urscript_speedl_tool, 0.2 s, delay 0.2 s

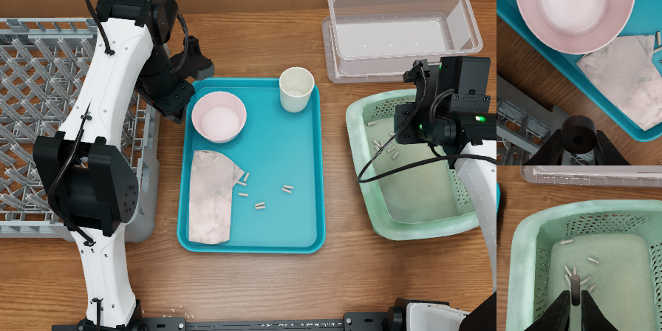R 284 694 361, 0 84 54, 100 -4 5, 8. L -147 709 380, 11 99 -12, 71 -16 -68, 21. Camera 868, -1 93 36, 100 1 0

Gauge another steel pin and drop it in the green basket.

speedl(in_tool([0.002, 0.011, -0.004, -0.01, 0.00, 0.04]), a=5) # right
rq_move(201) # right
speedl(in_tool([0.000, 0.000, 0.000, 0.00, 0.00, 0.00]), a=5) # left
rq_move(255) # left
